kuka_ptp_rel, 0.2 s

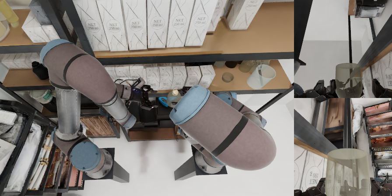R joints 43 -108 153 -87 -35 -143, 327 -135 54, 31 87 -38, -94 34 0, 79. L joints 50 -63 145 -225 -133 27, 320 -38 57, 0 -90 -43, 100 0 -1, 87. Camera -147 26 876, 50 0 -86, -4 -100 -2

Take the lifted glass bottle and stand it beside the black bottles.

R: PTP_REL {A1 1.54, A2 0.23, A3 -0.20, A4 -0.69, A5 0.43, A6 0.77}
R: GRIP(60.2)
